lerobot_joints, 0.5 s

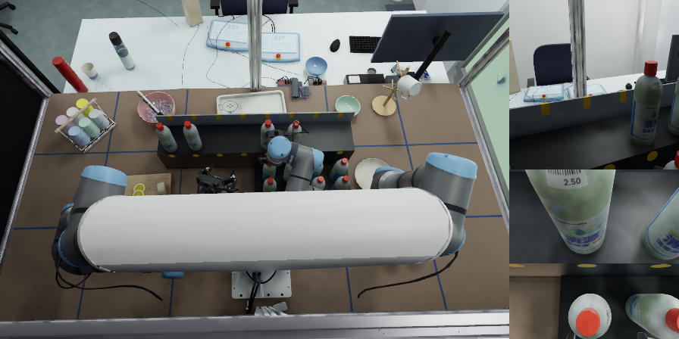R joints 27 -46 117 -115 94 72, 403 -73 254, 25 0 -97, -1 -100 0, 57. L joints 2 -100 -130 -130 -25 -43, 348 139 338, 88 -32 -35, -34 -94 0, 88. Camera -149 16 1496, 39 0 -92, -3 -100 -1
{"right_j1.pos": 27.0, "right_j2.pos": -45.7, "right_j3.pos": 116.8, "right_j4.pos": -115.0, "right_j5.pos": 93.5, "right_j6.pos": 71.7, "right_grip.pos": 65, "left_j1.pos": 2.3, "left_j2.pos": -100.0, "left_j3.pos": -129.7, "left_j4.pos": -129.6, "left_j5.pos": -24.5, "left_j6.pos": -42.5, "left_grip.pos": 100}

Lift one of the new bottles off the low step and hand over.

{"right_j1.pos": 26.7, "right_j2.pos": -44.5, "right_j3.pos": 114.6, "right_j4.pos": -113.5, "right_j5.pos": 92.9, "right_j6.pos": 72.0, "right_grip.pos": 66, "left_j1.pos": 2.3, "left_j2.pos": -100.0, "left_j3.pos": -129.7, "left_j4.pos": -129.6, "left_j5.pos": -24.5, "left_j6.pos": -42.5, "left_grip.pos": 100}
